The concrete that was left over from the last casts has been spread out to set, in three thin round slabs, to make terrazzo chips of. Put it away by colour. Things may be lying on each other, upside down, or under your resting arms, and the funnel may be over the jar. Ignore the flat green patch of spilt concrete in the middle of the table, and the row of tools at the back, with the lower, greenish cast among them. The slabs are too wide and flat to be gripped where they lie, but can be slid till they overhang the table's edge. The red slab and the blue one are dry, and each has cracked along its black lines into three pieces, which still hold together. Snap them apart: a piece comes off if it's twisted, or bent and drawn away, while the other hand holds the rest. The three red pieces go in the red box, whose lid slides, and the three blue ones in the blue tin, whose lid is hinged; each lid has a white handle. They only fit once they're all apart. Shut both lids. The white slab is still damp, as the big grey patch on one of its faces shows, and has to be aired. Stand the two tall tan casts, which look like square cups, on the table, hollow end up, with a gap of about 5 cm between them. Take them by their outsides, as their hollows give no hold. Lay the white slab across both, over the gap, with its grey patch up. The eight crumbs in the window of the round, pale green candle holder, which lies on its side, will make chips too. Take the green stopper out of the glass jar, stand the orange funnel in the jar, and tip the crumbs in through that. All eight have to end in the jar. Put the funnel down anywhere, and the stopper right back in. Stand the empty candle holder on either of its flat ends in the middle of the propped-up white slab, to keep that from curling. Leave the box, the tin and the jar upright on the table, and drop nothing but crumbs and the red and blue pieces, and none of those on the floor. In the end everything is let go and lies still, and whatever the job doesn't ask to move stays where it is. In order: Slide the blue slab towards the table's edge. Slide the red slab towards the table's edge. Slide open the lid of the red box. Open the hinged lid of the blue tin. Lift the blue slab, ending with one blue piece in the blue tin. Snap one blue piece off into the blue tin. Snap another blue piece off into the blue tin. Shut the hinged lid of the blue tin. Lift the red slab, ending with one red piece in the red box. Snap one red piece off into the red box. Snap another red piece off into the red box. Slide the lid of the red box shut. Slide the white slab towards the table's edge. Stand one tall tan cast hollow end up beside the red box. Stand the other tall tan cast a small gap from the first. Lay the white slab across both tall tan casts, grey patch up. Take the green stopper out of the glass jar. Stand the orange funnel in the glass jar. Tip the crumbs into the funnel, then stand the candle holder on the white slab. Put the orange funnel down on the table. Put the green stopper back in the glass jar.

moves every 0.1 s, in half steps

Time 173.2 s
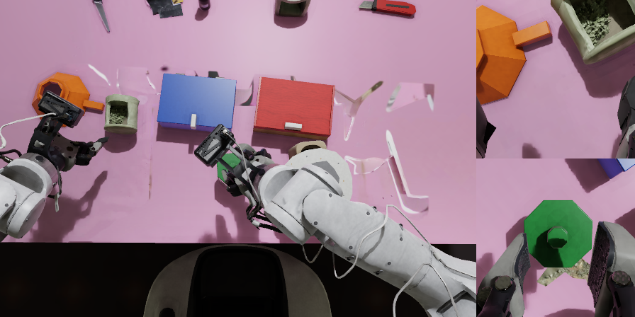C580 R493704282457582539566499575045e587665218 L416709305519569570587520456094e368627202

Re505492511 L454488551487484494500
Re507490511 L450496550481482494500
L454490549486482496500
L456490549487482494505
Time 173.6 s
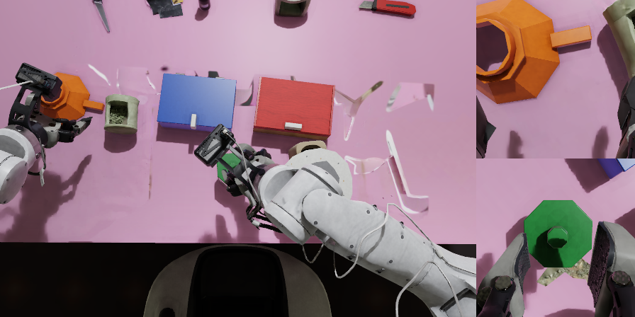C580 R493704282457582539566499575045e588664220 L407709313514577562593512464094e370630206

L456494547485484494505
L454490549487484494500
L474490531494490497500
L479492526494492497500
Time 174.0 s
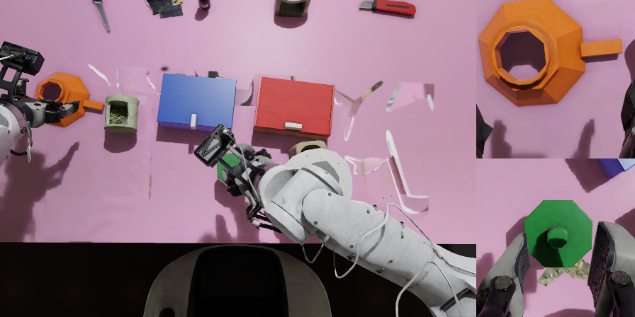C580 R493704282457582539566499575045e588664220 L400708319511582556596506471098e373633212

L479498522492492497500
L477496523494490497500e514516518
Re505492509 L481496520494492497500
Re505492511 L486496516496494498500
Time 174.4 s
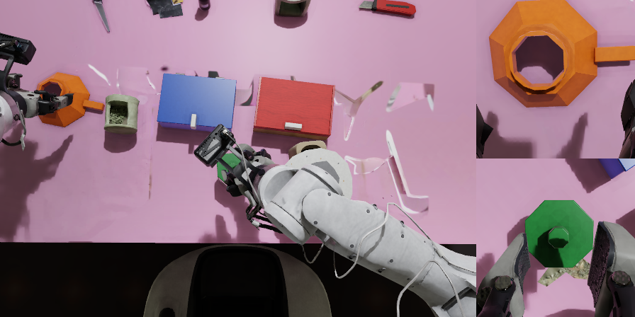C580 R493704282457582539566499575045e589663220 L397709323510584553597504476098e375635215

L486494516496496498500
L488496513496496498500
L486496514496494498500
L488498513496496498500
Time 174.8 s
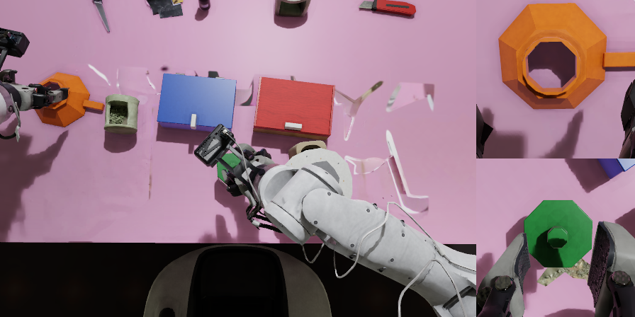C580 R493704282457582539566499575045e589663221 L395708325509586551598502479098e376636217

L493496509
L498498504
hold
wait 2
R498516502
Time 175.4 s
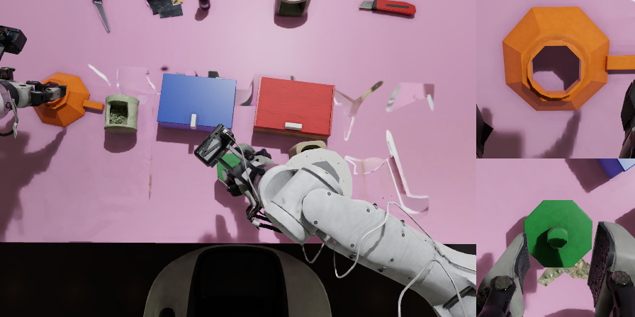C580 R493704282457581539566499575045e589663221 L394708326510586550598501479098e377636219

R496528503
R496534500
R496522498498502500500
R498518498
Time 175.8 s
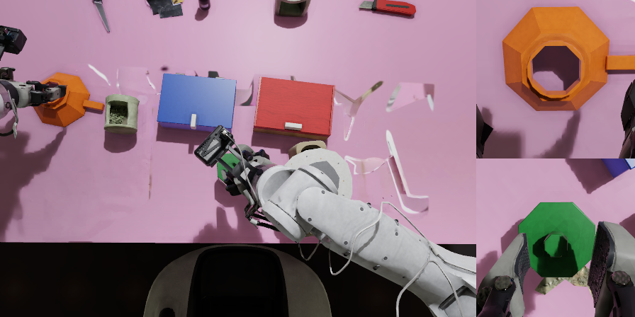C580 R493709283457582539567499574045e588664220 L394708326510586550598501479098e377636219

R498516500
R498518500
R498516500
R498516498
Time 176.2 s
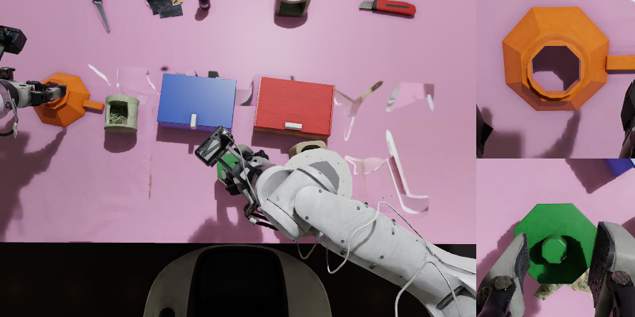C580 R493712283458582539567500574045e588664219 L394708326510586550598501479098e377636219

R498516498
R496512498
R498506498500500500492
R498502498500498500492
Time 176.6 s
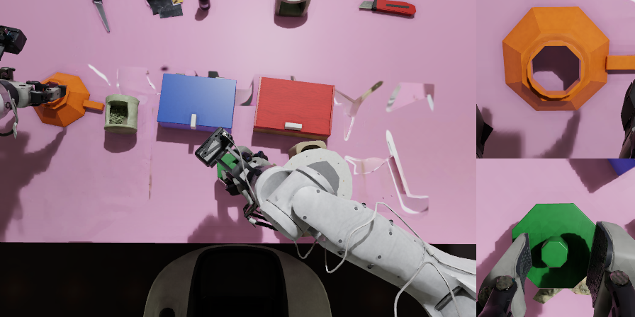C580 R492714283458582539567500574040e587664219 L394708326510586550598501479098e377636219

R498502498500498500484
R498502500500500500484
R500502500500500500484
R500502498500500498484
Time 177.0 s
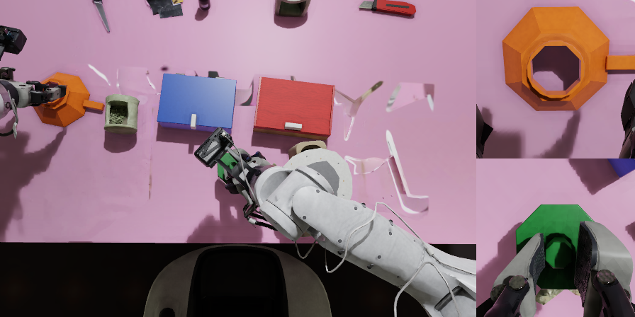C580 R492714283457582539567500574021e587664219 L394708326510586550598501479098e377636219

R500502498500500498486
R500502498500500500488
R500502498500500500492
R500502498500500500492
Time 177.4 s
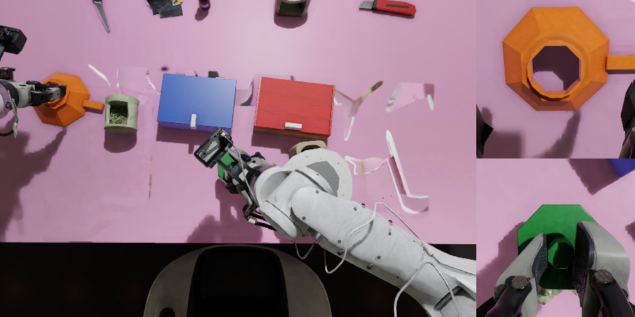C580 R492714283457582539567499574019e587664219 L394708326510586550598501479098e377636219

R500502498500500500492
hold
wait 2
R502478498
R502454498
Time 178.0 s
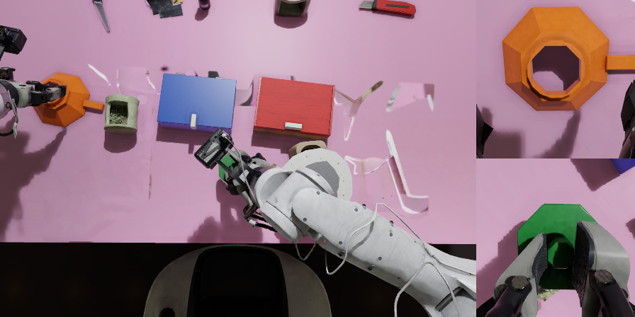C580 R493712282458582539567499574019e587664219 L394708326510586550598501479098e377636219

R467456504
R437474508
R441490503
R445504505
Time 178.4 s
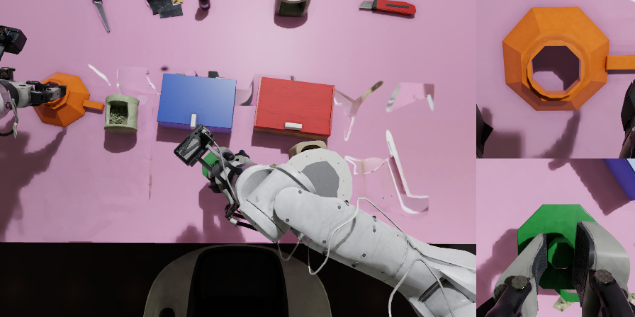C580 R483708283458582539567499574019e580665224 L394708326510586550598501479098e377636219

R437516506
R425520503
R427520503
R429520505
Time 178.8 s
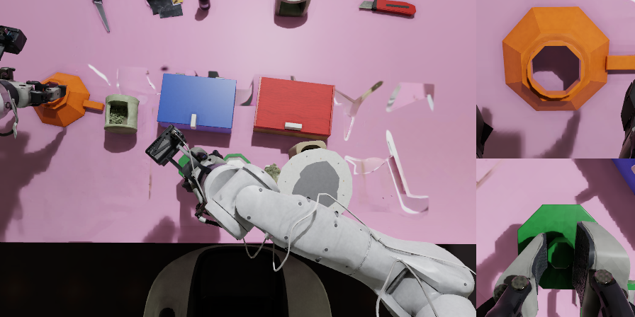C580 R470713284458582539567499574019e568667226 L394708326510586550598501479098e377636219

R429518505
R431522506
R437522504
R449520504
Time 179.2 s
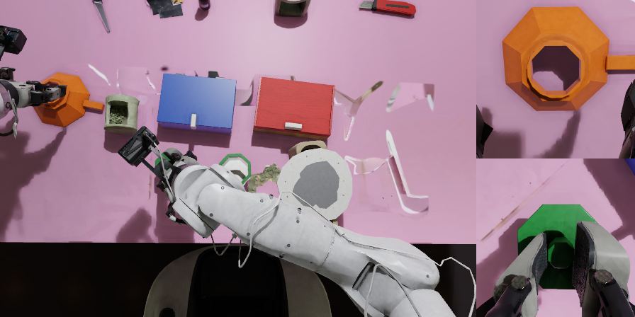C580 R457717284457582539567500574019e556667228 L394708326510586550598501479098e377636219

R459516503
R475508503
R488512503
R494516503
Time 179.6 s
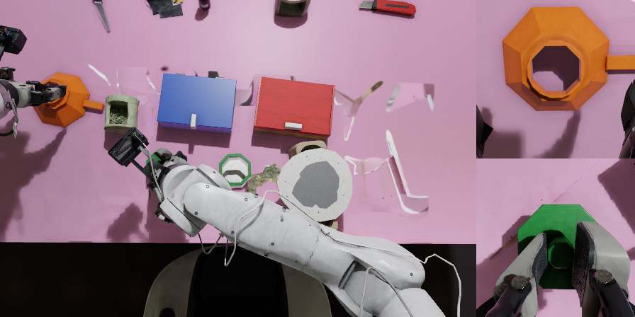C580 R453720285458582539567499574019e552667228 L394708326510586550598501479098e377636219

R496520500
R496518498
R496514500
R496514500
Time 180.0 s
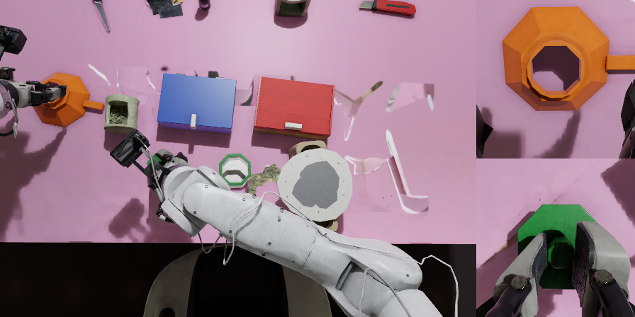C580 R452724285458582539567499574019e551667227 L394708326510586550598501479098e377636219

R496514500
R496512498
R496506500
R496500500
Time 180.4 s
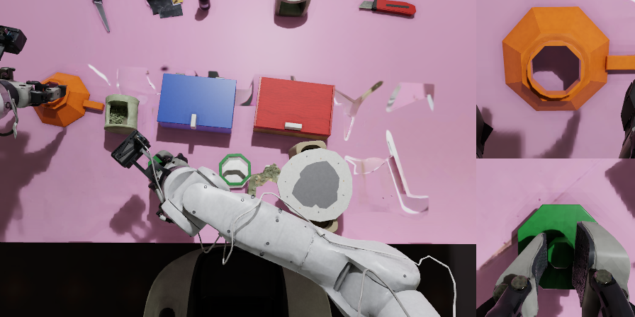C580 R452726285458582539567499574019e550668227 L394708326510586550598501479098e377636219

hold
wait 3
L500520502
L500536504
L500542502
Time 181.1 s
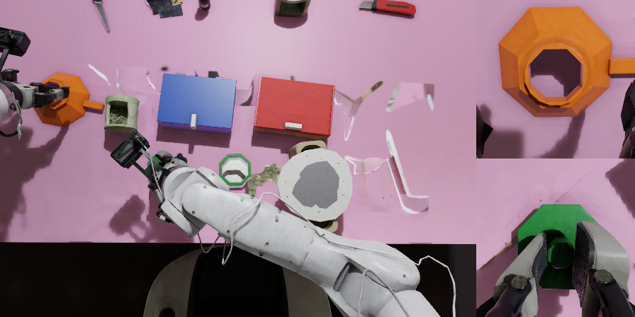C580 R452726285458582539567499574019e550668227 L394712326510586550598501479098e378638219

L500528502
L500522502
L500520502
L500520500
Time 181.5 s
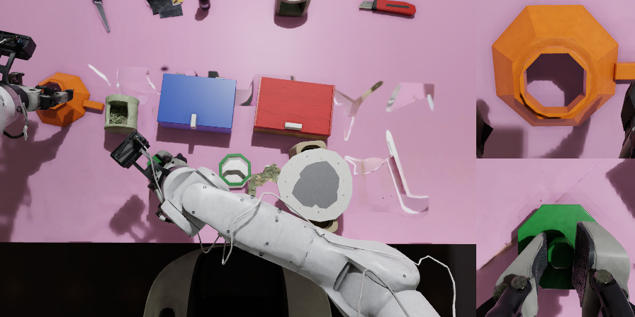C580 R452726285458582539567499574019e550668227 L394717327510586550598501480098e380640220

L498516500
L498516500
L498516502
L500516500
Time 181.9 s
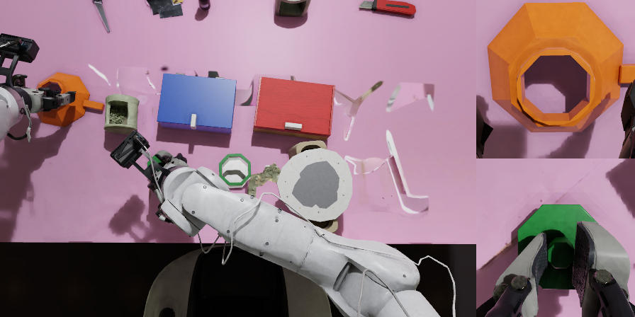C580 R452726285458582539567499574019e550668227 L394720327510586550598501480098e381641221

L500510502
L500504500500500502460
L498500500500500502460
L500498500500500500460
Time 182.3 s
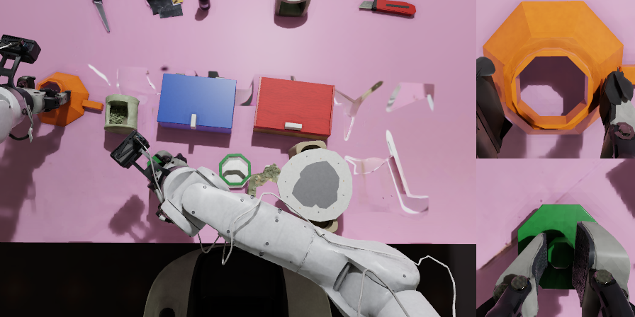C580 R452726285458582539567499574019e550668227 L394721327509586550598501480068e382641221

L500500502500500500460
L498500500500500500460
L498500500500500500460
L500500500500500500460
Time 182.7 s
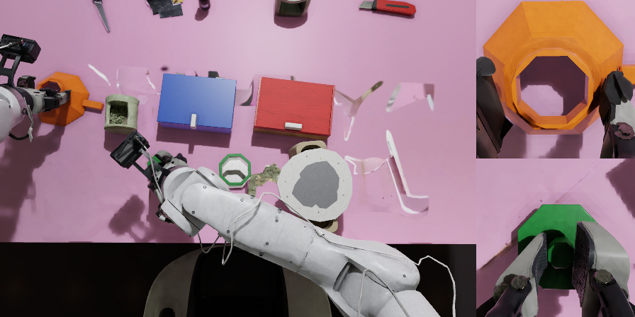C580 R452726285458582539567499574019e550668227 L394721327510586550598501480068e382641221

hold
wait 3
R500500500500500500526
R500500500500500500526
R500500500500500500519
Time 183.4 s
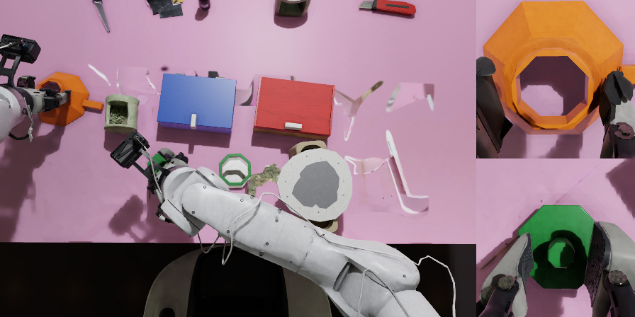C580 R452726285457582539567499574041e550668227 L394721327510586550598501480068e382641221

hold
hold
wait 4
R508472497498502502500
R517444496496502503500
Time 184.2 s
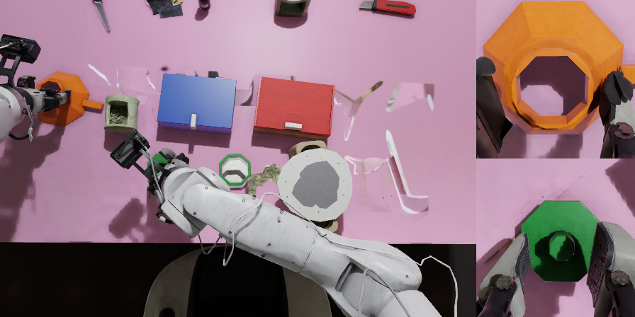C580 R453723284457582538567500574043e552668227 L394721327510586550598501480068e382641221

R520428498495502507500
R535438506486508516500
R549450510479512524500
R558464517475514525500
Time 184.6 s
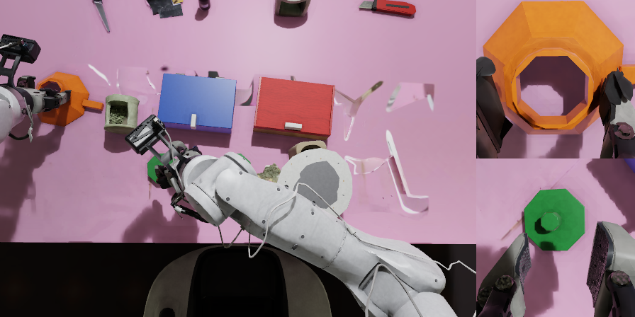C580 R460711285449580532570517569043e560668226 L394721327510586550598501480068e381641221

R555470515475512527500
R555470515475512527500 L498470500
R557470515475514525500 L498440500
R551474514477512521500 L499420506
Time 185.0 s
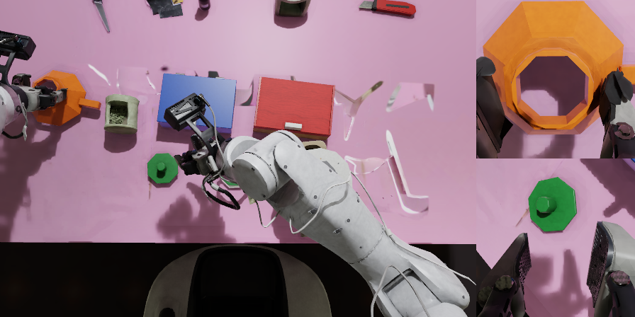C580 R470704288437574522569542559043e568669223 L394714326509587549598501480068e379639220

R543478511481510520500 L503418504504500500490
R537482509484510518500 L505422505
R537482509482510516500 L530436504511504493490
R539480509482508518500 L554450501518508488490
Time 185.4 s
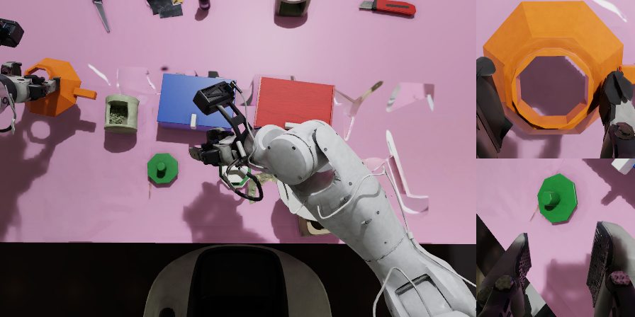C580 R477699289428568517566558548043e573670220 L398701327513584553598499479068e376635217

R537480511484508518500 L559464493516510486490
R539486511482510516500 L562474489514508486490
R537484509482508516500 L567476492518508486490
R537484511482508516500 L568480490518508486490
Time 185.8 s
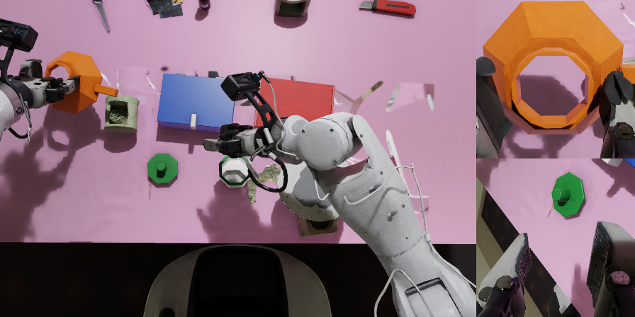C580 R484694291421560514560571537043e576670218 L411695326524575562596491473068e374634213

R539484511482510518500 L568482490516510484490
R539482511482510518500 L569478492518510484490
R539484509482508516500 L567480492518508486490
R537484511482508516500 L570480490516508484490e508524481
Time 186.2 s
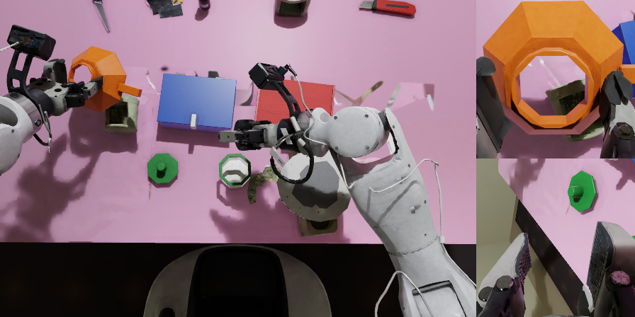C580 R491690293415551511552581525043e578670216 L424691324536564568593485466068e374636209

R539484511482510518500 L574480491518510484490e512528481
R537484511482510518500e527492495 L572478491518508484490
R539484509482510516500e531490498 L572480491516508484490
R541484511482508516500 L572478491518510484490
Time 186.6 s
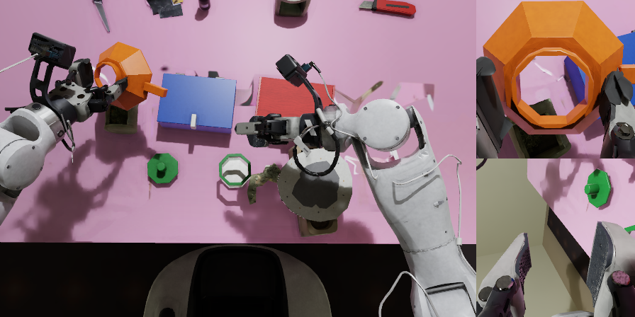C580 R498686295410541511542590512043e581669215 L438687323546550573589480458068e376641206

R537480511484508516500 L570480490518510484490
R537484511482508516500 L572482489516510484490
R539482511482508518500 L576482489516510484490
R539484511482510518500e527490497 L572480491516508484490
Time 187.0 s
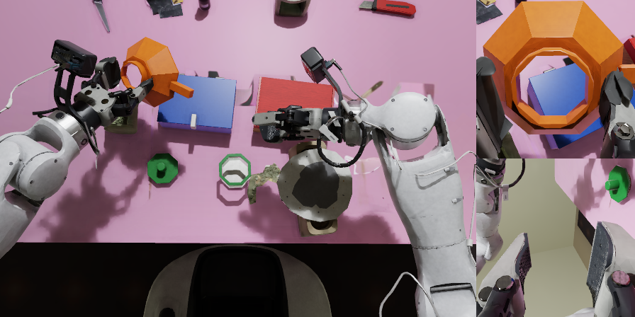C580 R505681297405530512530595499043e583669214 L452683322555535576583476450067e380646206

R539484511482510518500e531488496 L572480489516508484490
R539486509482508516500 L574480489518510484490
R537482511482508516500 L574480489518510484490
R537482511482508516500 L570482490516508484490
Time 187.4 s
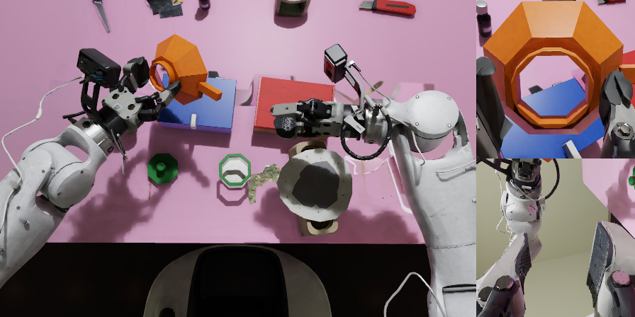C580 R512677299403520514518597485043e587667213 L466679320563519576578474442067e385652206

R539482511482508518500 L571480493518508482490
R537482511482508516500e523490495 L569480492518510484490
R537482511482510516500e527488493 L569480492516510484490
R537484509482508516500 L569476494516508484490e547534508
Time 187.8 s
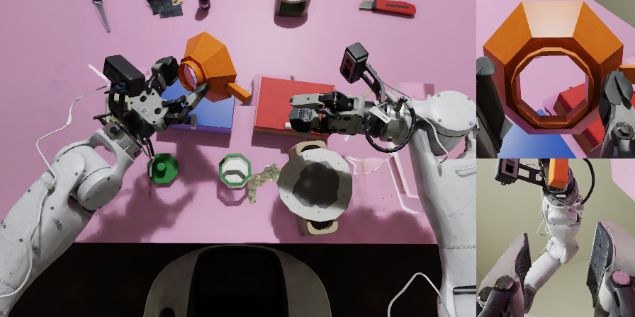C580 R519672301402510517505596473043e590666212 L480675318568502573571474434067e392658207

R535486508484508516500 L565480494516508486490e547532508
R523494507489506509500 L541486495509504489490
R509496505491504507500 L532490498507504493490
R501492506493504507500e510494501 L532488498509504493490
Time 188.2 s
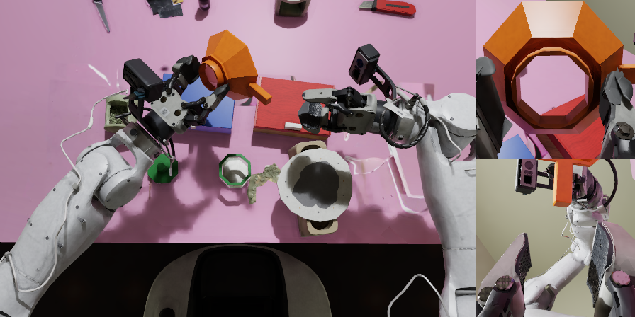C580 R523670303402504521497594466043e590666212 L488672317571492570567474430067e399662209

R501494508493504507500e512492501 L535488496509504493490
R500498504493502505500 L529490495507504493490
R499496506496502503500 L523490497507504495490
R500496504496502503500 L518492498504502497490
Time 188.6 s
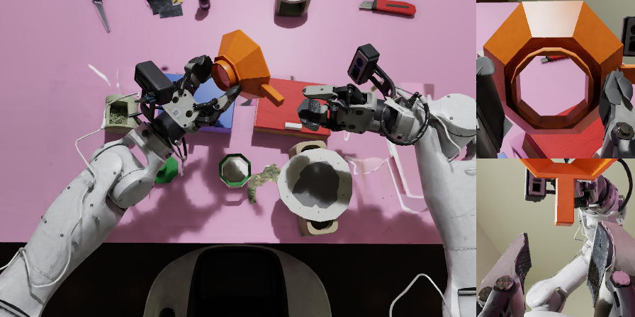C580 R523669304402502522493593463043e591666212 L493671317572487568564474428067e402664210

R502496504496502503500 L516492498504502497490
R502496504496502503500 L516492498505502495490
R500498504 L516494498504502497490
R500498504498500504500e510494503 L516494498504502497490
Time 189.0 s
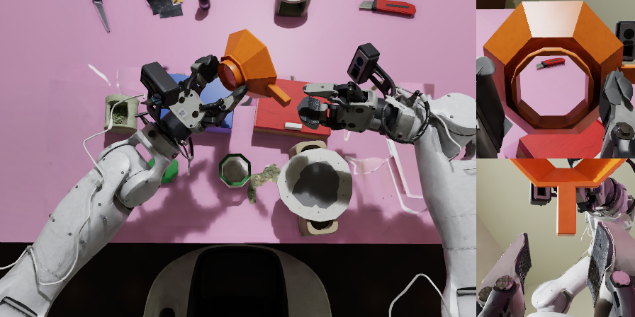C580 R522668304403500523491592461043e591666212 L496670316572483567563475427067e404665211

Re510494503 L510494499
R502504502 L504496500
L502496500
L502496498
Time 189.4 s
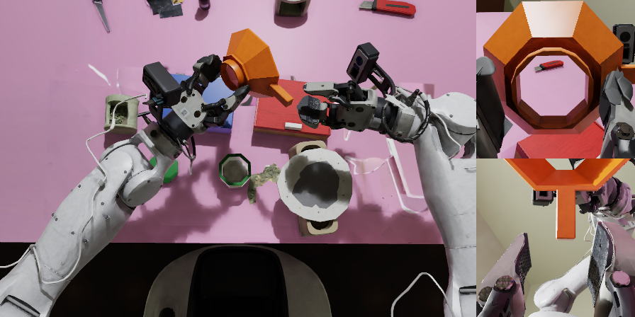C580 R522668305403499523490591461043e591665212 L497670316572482567563475426067e405665211

hold
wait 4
R480504502
R465506504
R457506503
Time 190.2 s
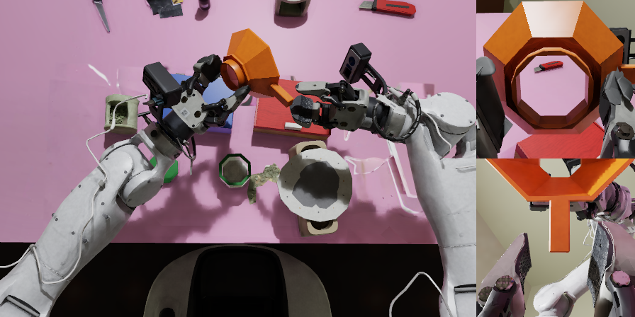C580 R519669305403499523490591460043e590666213 L497669316572482567562475426067e405665211

R469504504
R473502503
R479500506
R481500504
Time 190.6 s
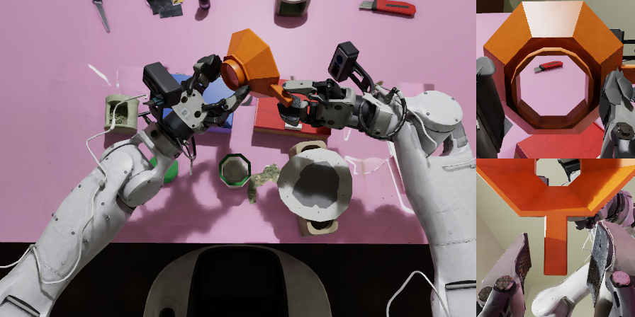C580 R514669306403499523490591461043e587667214 L497669316572482567562475426067e405665211

R483500504
R484502502
R484502502
R486500502
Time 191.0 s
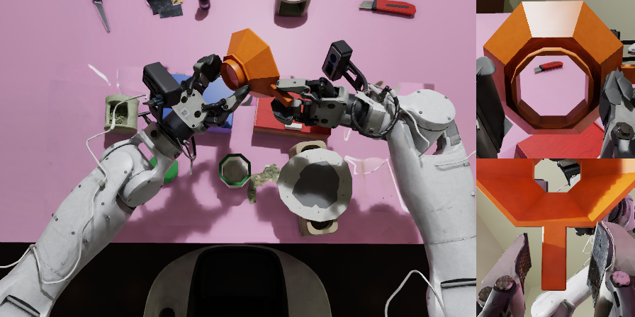C580 R511669307403499523490591461044e586667215 L497669316572482567562475426067e405665211

R490500503498500500460
R494500501500500500460
R496496502502500500465 L504504498
R496496500502500500465 L504504498
R496494500502500500465 L504502498
R496494500 L504502497
R496496500 L504504497
R496496500 L504504497
R496496500 L504504497
R496496500 L504504497
R496496500 L504504497
R496496500 L504502497
R496496500 L504502497
R496496500 L504502497
R496496500 L502502496
R496496500 L502502496
R496494500 L504502497
R496494500 L504502497
R502496498500500502514 L502502496
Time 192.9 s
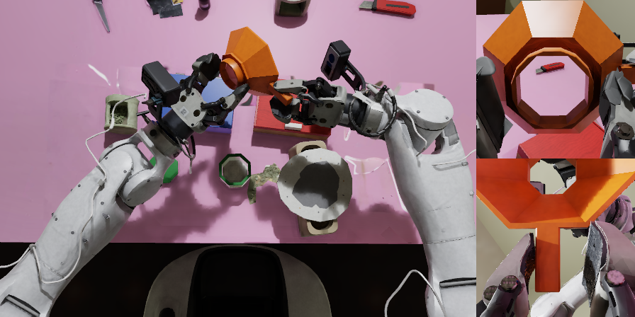C580 R511670307403500523491591460036e586667215 L496669317572481567563475426067e405665211

R506498497 L504502497
R513498495 L502502498
R513502495500500500491
R508498499500500500482 L496498503
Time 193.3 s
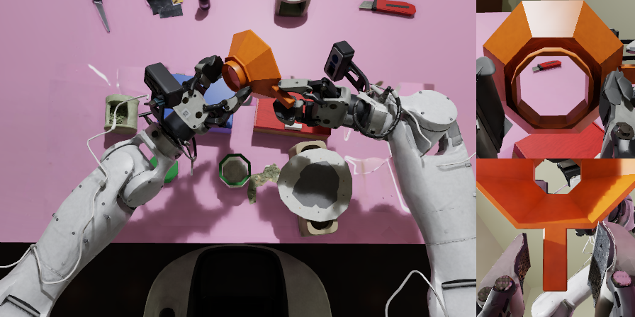C580 R512670307403499523490591460041e587667215 L497669316572482566562475426067e405665211

R504490502500500500485 L496498503
R502490502500500500463 L496500503
R502494502500500500468 L496500503
R502500500500500500481 L496500503
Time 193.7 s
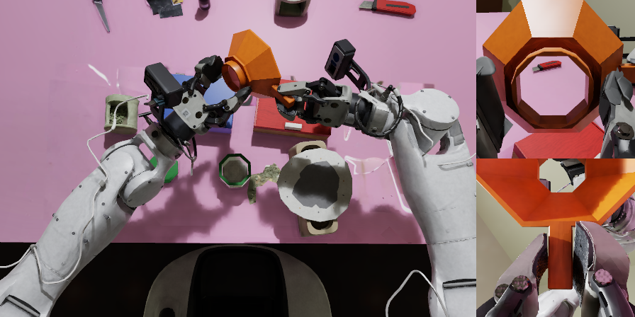C580 R512668307403499523490591460018e587667215 L497669316572482566562475426067e405665211

R502500500500500500483 L496500503
R502500500500500500483 L496500503
R502500500498500500483 L498500504
L498500504
L498500504
L498500504
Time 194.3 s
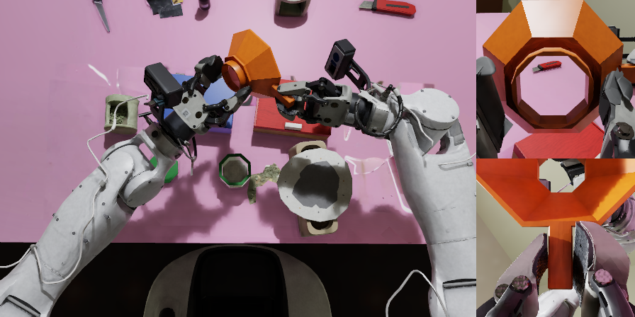C580 R512668307403499523490591460018e587667215 L497669316572482567562475426067e405665211

hold
hold
L498498502
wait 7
L496500502500500500526
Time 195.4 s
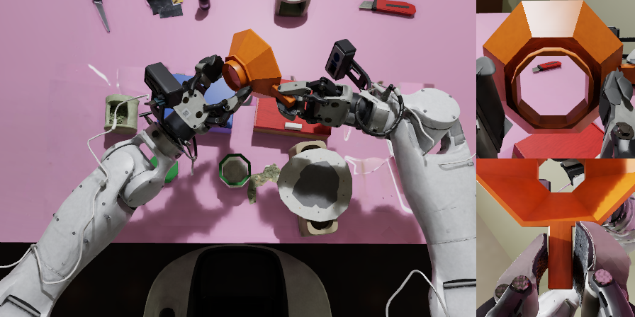C580 R513668307403499523490591460018e587667215 L497669316572482567562475426068e405665211

L498500502500500500526
L498500502500500500522
L507502495500502500506
L507502493
